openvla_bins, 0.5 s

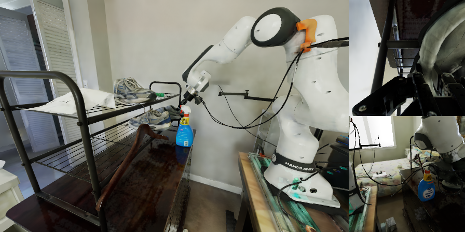R 31 -55 931, -58 70 43, -34 27 -90, 19. Camera 405, 4 -96 -28

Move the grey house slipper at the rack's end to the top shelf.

142 124 126 129 129 128 0
